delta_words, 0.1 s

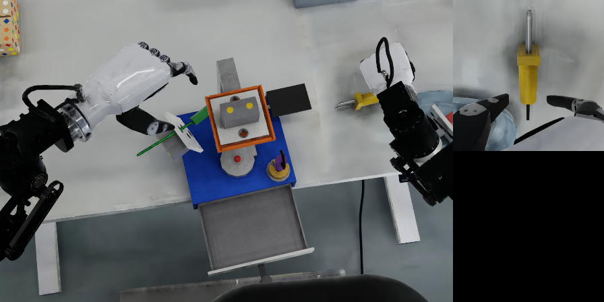R 286 1133 456, 12 99 3, -27 0 96, 40, tips -15 115 193, -15 180 201, -26 128 150, -48 134 144, -69 139 137. L -65 891 340, 73 67 -15, 48 -34 81, 66, tips 57 113 194, 59 198 201, 60 136 146, 80 139 136, 101 145 128. Camera 1181, 0 96 29, 100 0 0

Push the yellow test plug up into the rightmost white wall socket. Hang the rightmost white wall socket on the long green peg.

R right 0 tipaway 0 open 5t500501500i500499500 L right 19 up 14 away 6 tipaway 3 cw 6 tipleft 7 open 4i500499500
